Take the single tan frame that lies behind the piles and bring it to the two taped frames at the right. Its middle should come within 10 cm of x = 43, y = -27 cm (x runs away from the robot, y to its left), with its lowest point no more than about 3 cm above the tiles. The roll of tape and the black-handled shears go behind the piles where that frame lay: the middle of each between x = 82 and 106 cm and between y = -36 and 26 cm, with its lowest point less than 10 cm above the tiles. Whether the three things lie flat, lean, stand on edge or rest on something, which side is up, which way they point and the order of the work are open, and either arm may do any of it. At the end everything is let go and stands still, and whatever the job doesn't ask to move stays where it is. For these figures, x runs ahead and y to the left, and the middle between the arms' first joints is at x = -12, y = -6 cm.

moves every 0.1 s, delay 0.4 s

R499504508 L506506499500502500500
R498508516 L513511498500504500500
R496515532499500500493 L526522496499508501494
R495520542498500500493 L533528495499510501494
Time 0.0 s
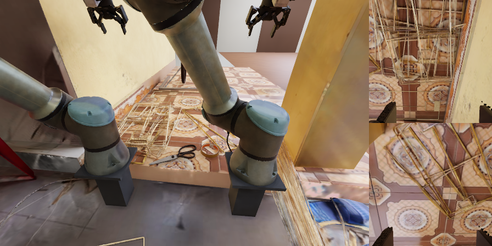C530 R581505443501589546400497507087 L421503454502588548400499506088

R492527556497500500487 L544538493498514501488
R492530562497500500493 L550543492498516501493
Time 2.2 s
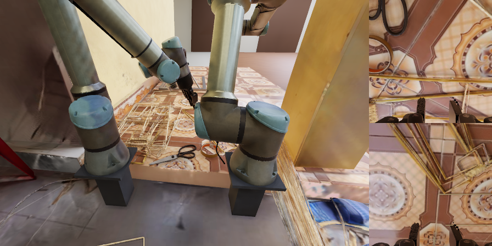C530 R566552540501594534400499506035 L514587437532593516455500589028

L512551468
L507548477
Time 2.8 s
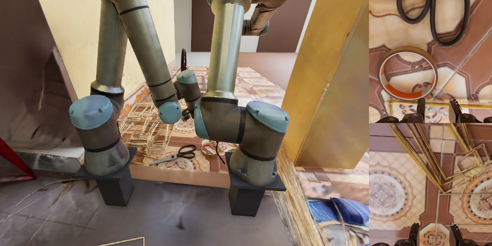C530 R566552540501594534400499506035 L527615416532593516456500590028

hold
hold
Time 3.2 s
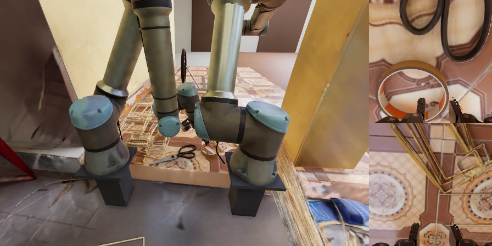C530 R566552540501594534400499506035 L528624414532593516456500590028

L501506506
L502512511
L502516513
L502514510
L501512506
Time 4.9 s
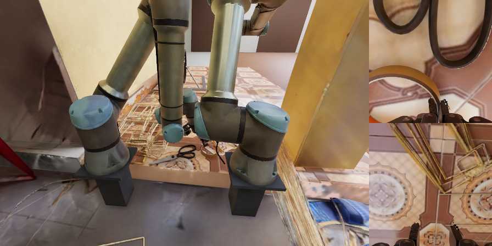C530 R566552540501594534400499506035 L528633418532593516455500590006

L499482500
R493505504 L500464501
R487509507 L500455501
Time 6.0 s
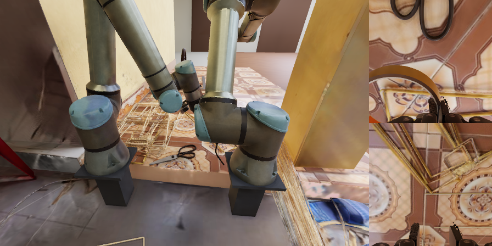C530 R552562547501594533400499506035 L524602422531594517453500588006

R446543530498500500500 L454468548500484500495
R447542530497500500500 L455468548500485500495
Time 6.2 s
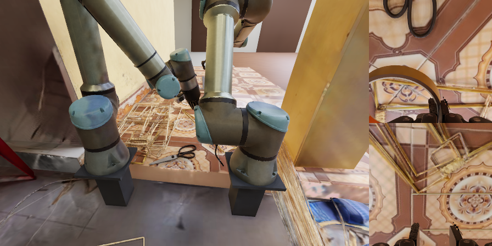C530 R542569553501595532400499506035 L517593429530593520446500584006

R447544529 L454468548500484500495
R447543529498500500500 L454468548500485500495
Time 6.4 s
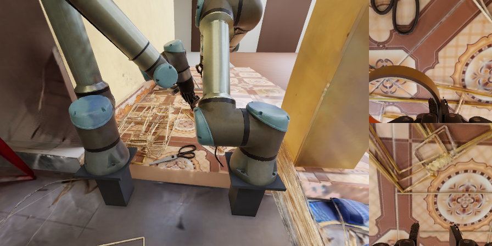C530 R532576558501595531400499506035 L510586437528593523437500578006

R449546527498500500500 L454468548500485500495
R452548527 L455468548500485500495
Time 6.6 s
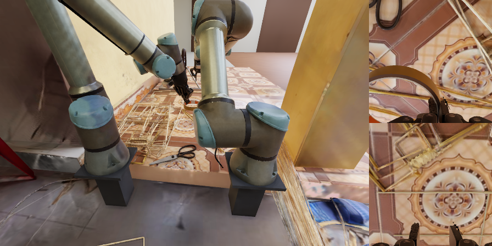C530 R522584563501595530400500506035 L501580446525593525430500571006

R460551522 L455469547500484500495
R467551518499500500500 L454469547500484500495
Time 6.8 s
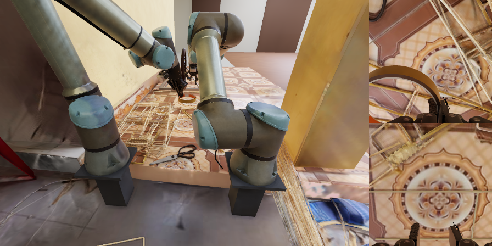C530 R513591569501596529400500506035 L492574454522593528423500563006

R476550512 L454469547500485500495
R481548510 L453469548500485500495
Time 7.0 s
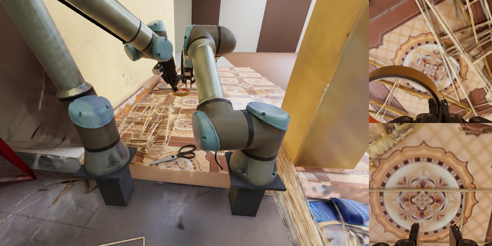C530 R503599574501596528400500506035 L484569463520593530417500556006

R489539506 L454470548500485500495
R493529504 L454469548500484500495
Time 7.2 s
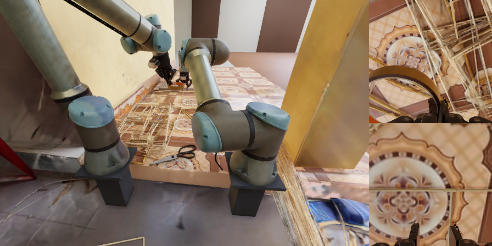C530 R496608578501596527400500506035 L476563471516593532412500547006

R497515501 L455470546500485500495
R498507500 L456471544500485500495
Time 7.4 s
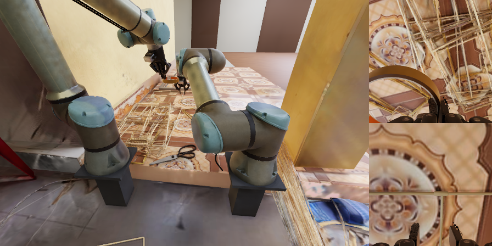C530 R491617580501596527400500506035 L467557480513593533407500538006

L463477537500488500495
L470481531500489500495
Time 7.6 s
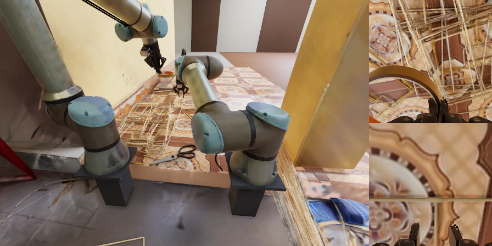C530 R489624581501596527400500506035 L459551488510593534404500529006

L480488520500493500495
L486491514500495500495
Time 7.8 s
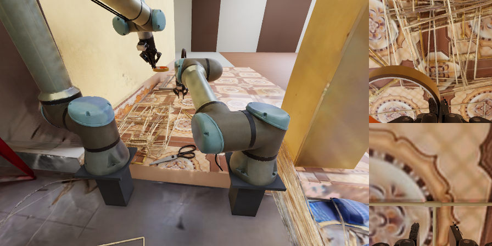C530 R489626581501596527400500506035 L450546497507593535402500519006

L493496505
L497498502
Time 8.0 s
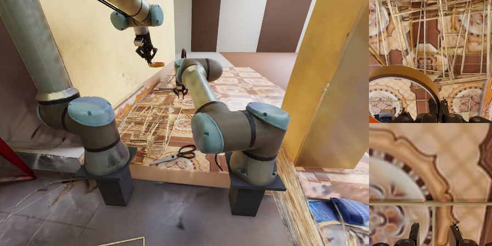C530 R489626581501596527400500506035 L444542503504593536401500512006

hold
hold
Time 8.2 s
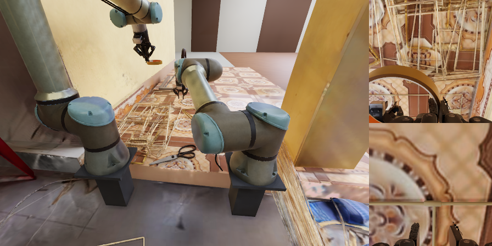C530 R489626581501596527400500506035 L440539507502593536400500507006

hold
hold
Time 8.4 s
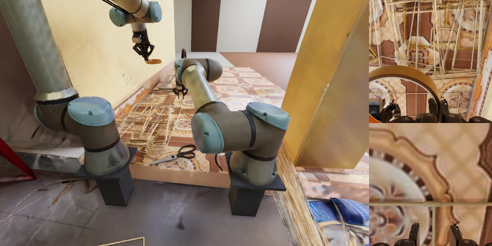C530 R489626581501596527400500506035 L439539508502593536400500506006

R500507501
R499515502
R499517502
R499512502
R500508501
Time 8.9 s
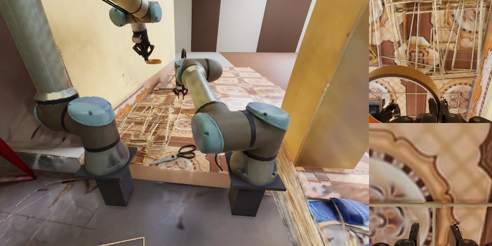C530 R489627581501596526400500506035 L439539508502593536400500506006

R500507501
R500504501501500500465
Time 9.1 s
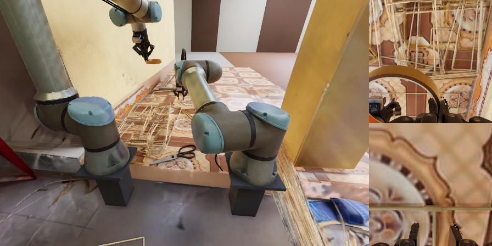C530 R489630581501597526400500506035 L439539508502593536400500506006

R500502501501500500465
R500501500501500500466
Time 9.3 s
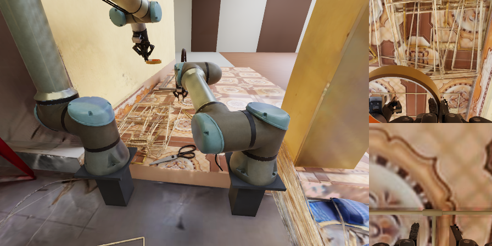C530 R488632581501597526400500506035 L439539508502593536400500506006

R501501499500500500483
R501499499499500500495
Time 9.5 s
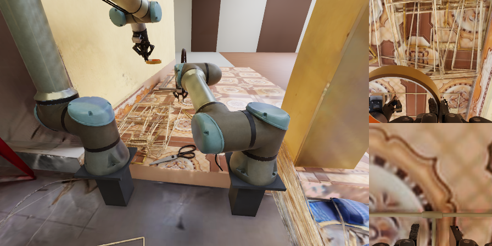C530 R488633582501596526400500506034 L439539508502593536400500506006

R500498499500500500495
R500498500500500500495
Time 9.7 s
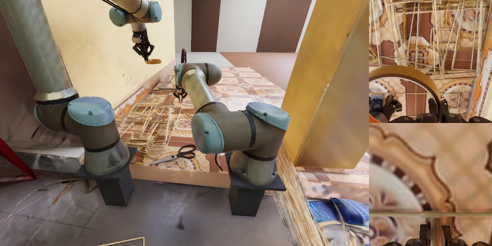C530 R488633582501596527400500506010 L439539508502593536400500506006

hold
R500500500
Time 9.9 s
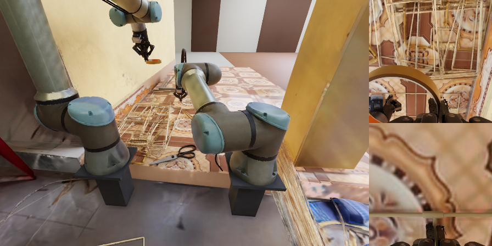C530 R488633582501596527400500506004 L439539508502593536400500506006

hold
hold
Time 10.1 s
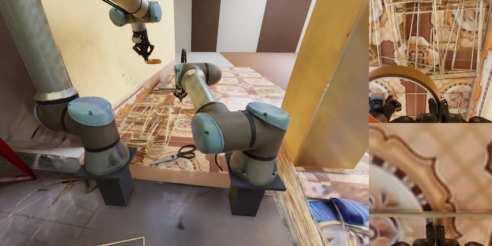C530 R488633581501596527400500506004 L439539508502593536400500506006

hold
hold
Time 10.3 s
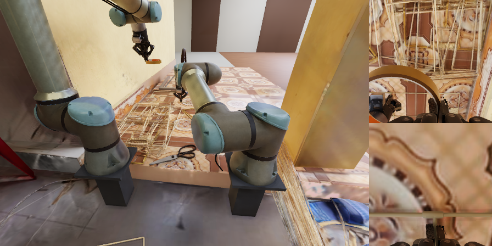C530 R488633581501596527400500506004 L439539508502593536400500506006

R500490499
R500480499
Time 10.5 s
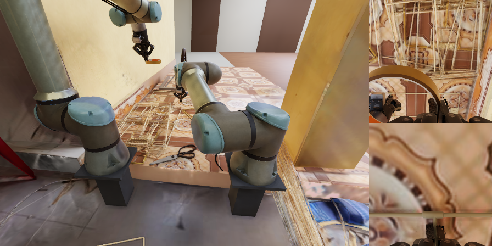C530 R488633581501596528400500506004 L439539508502593536400500506006

R501460500
R501446501
R507440485499505500495
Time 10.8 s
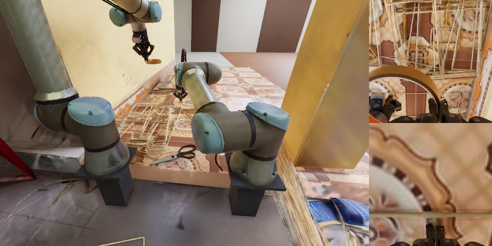C530 R488633581501596527400500506004 L439539508502593536400500506006

R514442470499510500495
R523461449499519499495
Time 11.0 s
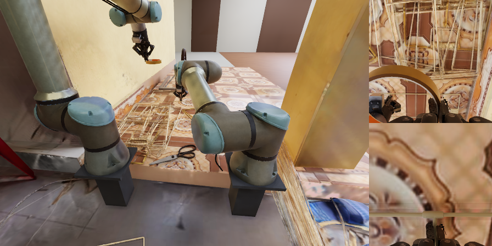C530 R488630581501596527400500506004 L439539508502593536400500506006

R527477440500523499495
R529492431500525499495
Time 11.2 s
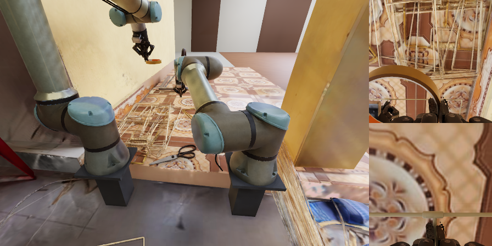C530 R488620580502596527400500506004 L439539508502593536400500506006

R528494431500524500495
R529495431500524500495
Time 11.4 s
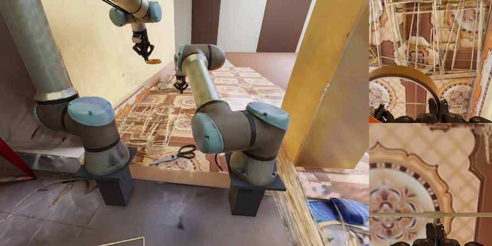C530 R491611574504597525401500514004 L439539508502593536400500506006

R529495431500525499495
R529495431500524499495
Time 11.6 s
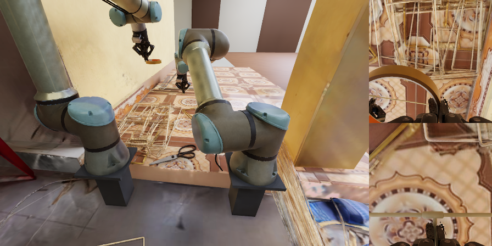C530 R497608562509597524404501529004 L439539508502593536400500506006

R529496431500524499495
R529496431500524500495
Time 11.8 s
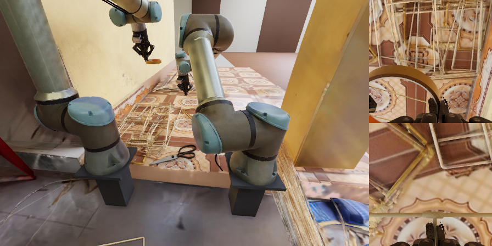C530 R502608549512597522410502543004 L439539508502593536400500506006

R529496431500525499495
R528497432500525499495
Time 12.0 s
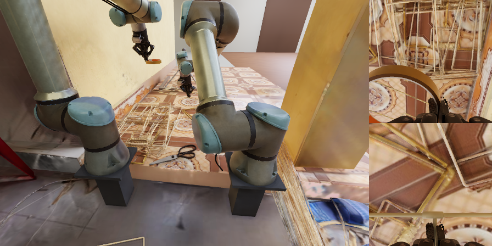C530 R507608536516597519418503557004 L439539508502593536400500506006

R528497433500525499495
R524504444500521500495
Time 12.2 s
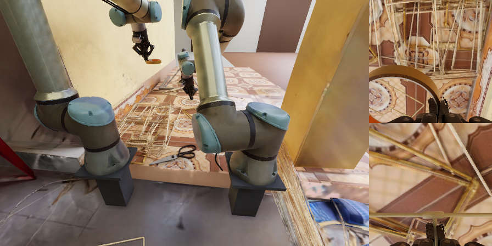C530 R513607523519597516427503569004 L439539508502593536400500506006

R520509455500518500495
R512523474500509500495
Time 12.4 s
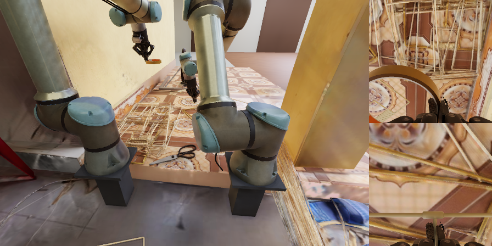C530 R518607510522597512439504579004 L439539508502593536400500506006

R507532484500504500495
R502534495
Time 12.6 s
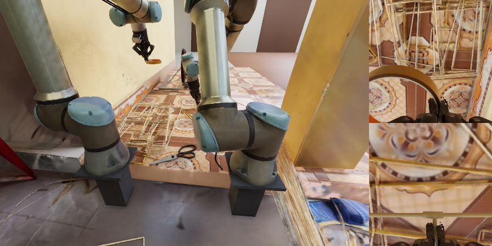C530 R523607498524597508452505588004 L439539508502593536400500506006

R501529498
R500519501
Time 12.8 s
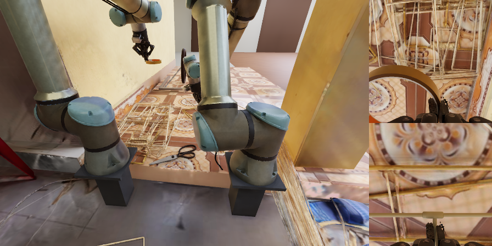C530 R527610490525597505461505592004 L439539508502593536400500506006

R501514501
R500507501500500500525
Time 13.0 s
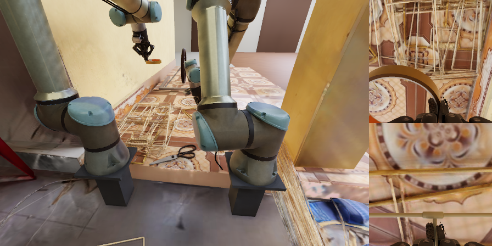C530 R528616487525597505463505593004 L439539508502593536400500506006

R500503501500500500525
R500500501500500500525
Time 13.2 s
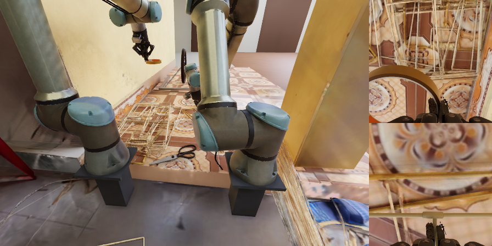C530 R528621487525597505463505593004 L439539508502593536400500506006

R500499501501500500513
hold
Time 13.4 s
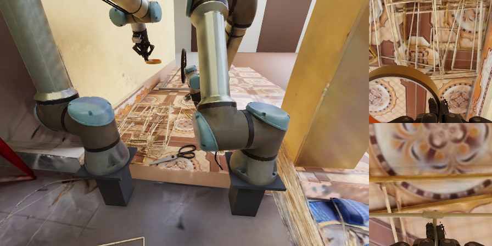C530 R528623487525597505463505593004 L439539508502593536400500506006

hold
hold
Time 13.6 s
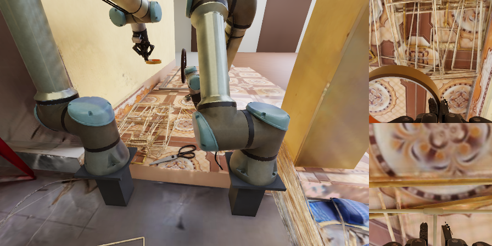C530 R528624487525597505463505593023 L439539508502593536400500506006

hold
hold
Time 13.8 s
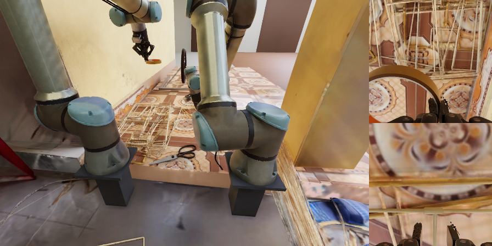C530 R528624487525597505463505593029 L439539508502593536400500506006

hold
hold
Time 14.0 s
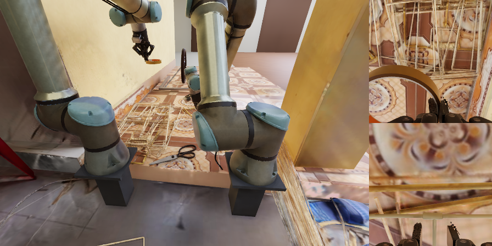C530 R528624487525597505463505593030 L439539508502593536400500506006

hold
hold
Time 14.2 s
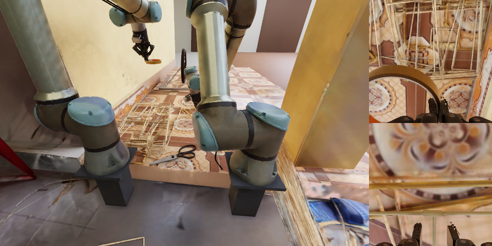C530 R528624487525597505463505593030 L439539508502593536400500506006

R500490500
R500481500
R500464499 L502505507
R499454498 L504511513
R492445484 L508521526
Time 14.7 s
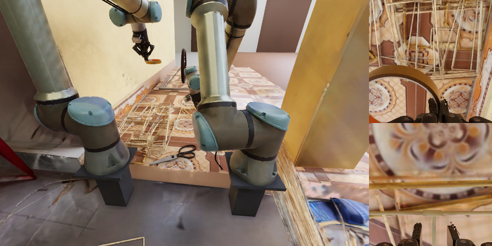C530 R528623487525597505463504593030 L439539508502593536400500506006

R486445470 L511527534
R477463450501499499505 L515536545
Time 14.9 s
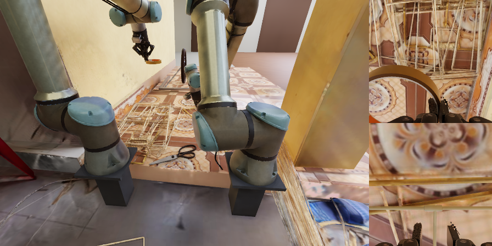C530 R528619487525597505463505593030 L439539508502593536400500506006

R474482441502498498505 L517541550
R470500434502498498508 L518546555
